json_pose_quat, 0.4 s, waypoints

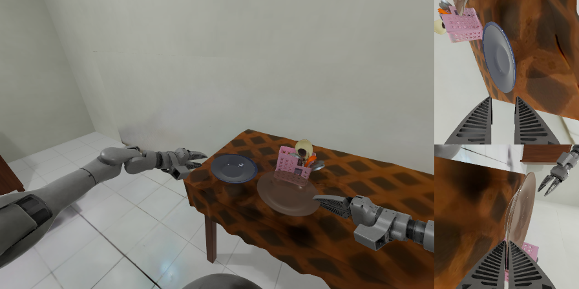R 348 -356 86, 76 53 -37, 16 40 90, 3. L 579 99 100, 63 -63 -46, -10 52 -85, 47. Base. Camera -117 25 603, 86 0 -51, 0 -100 0
{"right": {"position": [0.348, -0.356, 0.086], "rotation": [0.315, 0.292, 0.774, 0.464], "gripper": 0.003}, "left": {"position": [0.579, 0.099, 0.100], "rotation": [0.268, -0.205, 0.829, -0.446], "gripper": 0.047}, "base": [0.000, 0.000, 0.000]}

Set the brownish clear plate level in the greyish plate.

{"right": {"rotation": [0.315, 0.291, 0.775, 0.464], "gripper": 0.000}, "left": {"position": [0.576, 0.114, 0.132], "rotation": [0.267, -0.206, 0.830, -0.444], "gripper": 0.060}}
